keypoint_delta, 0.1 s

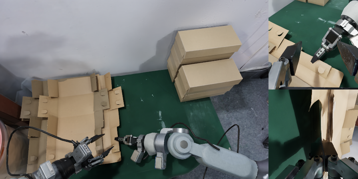R -73 788 151, -86 48 17, -50 -86 -5, 2. L -90 653 116, 67 47 57, 64 1 -77, 56. Camera 809, 1 89 45, 100 -1 0

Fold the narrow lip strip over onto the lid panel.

R537499505498497497502505498 L517508482497496505502498497
